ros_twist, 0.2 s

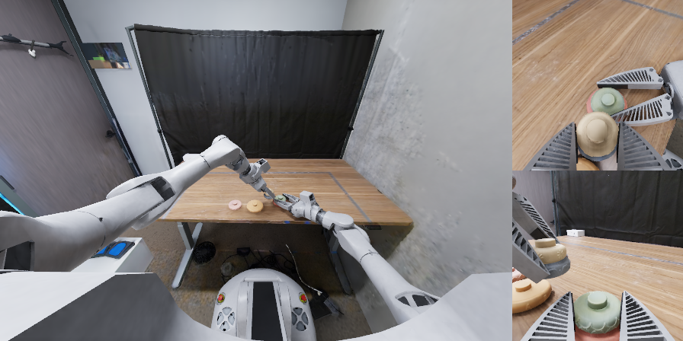R 420 -106 35, 75 63 -20, 64 -77 0, 64. L 396 -40 86, 33 -48 -81, -82 -57 0, 55. Base. Camera -235 26 588, 87 1 -49, 0 -100 -1

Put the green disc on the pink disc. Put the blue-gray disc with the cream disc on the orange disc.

right_twist: {linear: {x: 0.000, y: 0.000, z: 0.000}, angular: {x: 0.00, y: 0.00, z: 0.00}}
right_gripper: {position: 0.049}
left_twist: {linear: {x: -0.068, y: 0.246, z: -0.030}, angular: {x: 0.03, y: 0.02, z: 0.02}}
left_gripper: {position: 0.042}
cmd_vel: {linear: {x: 0.000, y: 0.000}, angular: {z: 0.00}}
